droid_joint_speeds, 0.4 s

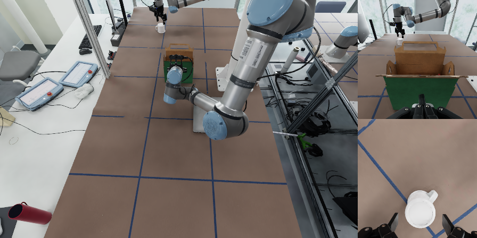R joints 75 -73 69 -71 133 -28, 622 -700 83, 0 1 -100, 75 -66 0, 88. L joints -40 -114 -84 -181 -129 -12, 426 112 195, -2 -85 -53, -100 2 0, 0. Camera 378 1109 1013, 2 -58 -82, -100 -4 -1

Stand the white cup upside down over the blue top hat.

[-0.01, 0.01, -0.02, 0.02, 0.00, 0.03, 0.00, 0.00, 0.00, 0.00, 0.00, 0.00, 0.00, 1.00]
